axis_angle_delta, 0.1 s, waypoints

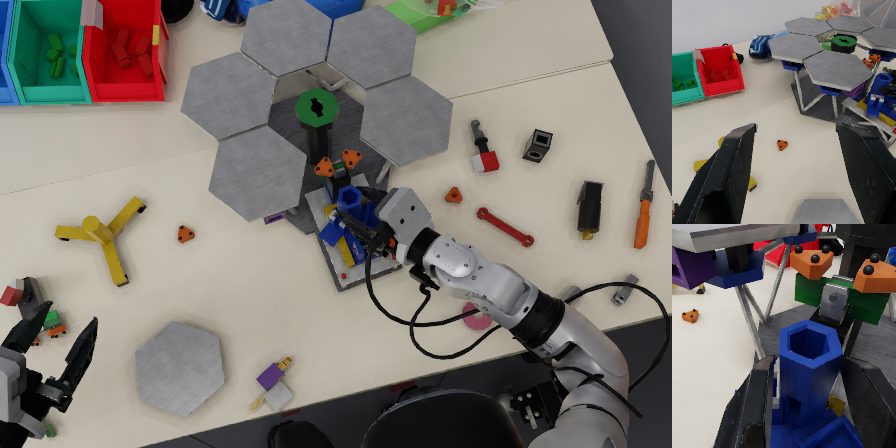R 366 -16 105, 75 61 -25, 63 -78 0, 35. L 254 301 266, 82 -51 -26, -52 -85 1, 46. Camera 83 70 929, 30 -7 -95, -22 -98 0

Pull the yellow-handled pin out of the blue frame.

right position: -2.4 -1.5 0.9; rotation: -0.77 -0.56 0.32 4.7; gripper: 3.5
left position: 0.0 0.0 0.0; rotation: -0.58 -0.28 0.76 0.1; gripper: 4.5
